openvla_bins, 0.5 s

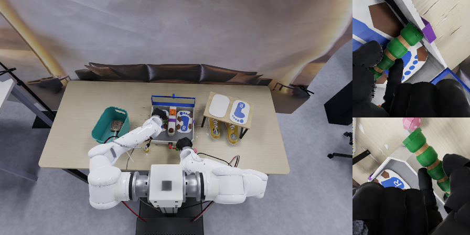R 51 199 1276, 3 49 87, -6 87 -49, 21, tips -40 -132 195, -19 -154 192, -42 -128 96, -29 -131 86, -8 -124 84. L -120 22 1406, -1 49 87, 5 -87 49, 21, tips -11 139 198, -9 162 183, -28 134 93, -16 135 89, 2 128 78. Camera 1279, 1 -49 -87

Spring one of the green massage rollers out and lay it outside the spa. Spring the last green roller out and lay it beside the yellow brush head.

123 163 131 128 124 130 0 128 128 128 128 128 128 128 128 128 128 128 128 128 128 128 128 128 128 128 128 128 0 128 128 128 128 128 128 128 128 128 128 128 128 128 128 128
